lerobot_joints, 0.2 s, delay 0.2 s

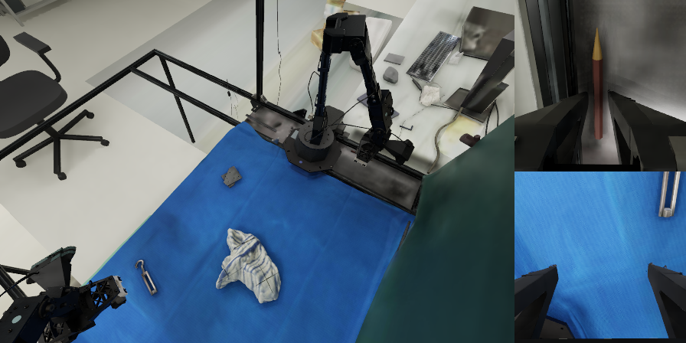R joints 40 -16 40 0 65 -33, -160 -277 132, -1 -1 -100, 29 96 -1, 65. L joints 108 -8 65 23 31 -2, 169 571 13, -1 21 -98, 1 -98 -21, 13. Camera 131 -87 761, -29 42 -86, 83 56 0
{"right_j1.pos": 40.2, "right_j2.pos": -15.5, "right_j3.pos": 40.5, "right_j4.pos": 0.0, "right_j5.pos": 64.7, "right_j6.pos": -33.4, "right_grip.pos": 99, "left_j1.pos": 108.0, "left_j2.pos": -8.0, "left_j3.pos": 64.7, "left_j4.pos": 22.8, "left_j5.pos": 31.5, "left_j6.pos": -1.8, "left_grip.pos": 20}

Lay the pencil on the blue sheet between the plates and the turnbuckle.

{"right_j1.pos": 40.2, "right_j2.pos": -15.5, "right_j3.pos": 40.5, "right_j4.pos": 0.0, "right_j5.pos": 64.7, "right_j6.pos": -33.4, "right_grip.pos": 100, "left_j1.pos": 109.2, "left_j2.pos": -7.0, "left_j3.pos": 64.6, "left_j4.pos": 21.4, "left_j5.pos": 30.4, "left_j6.pos": 0.2, "left_grip.pos": 19}
